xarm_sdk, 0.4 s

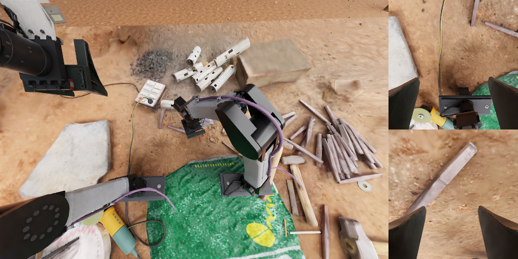R 273 24 66, 1 -5 -100, -95 -31 0, 67. L 271 285 430, 49 0 -87, -1 -100 -1, 87. Camera 57 3 671, 36 -3 -93, -4 -100 1
right.set_servo_cartesian([272.5, 23.9, 65.5, 179.7, -3.1, -71.8])
right.set_gripper_position(653)
left.set_servo_cartesian([271.4, 284.7, 429.5, -179.3, -29.2, -0.9])
left.set_gripper_position(850)

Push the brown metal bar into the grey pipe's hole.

right.set_servo_cartesian([300.5, 64.0, 46.4, 178.9, 7.8, -76.4])
right.set_gripper_position(647)
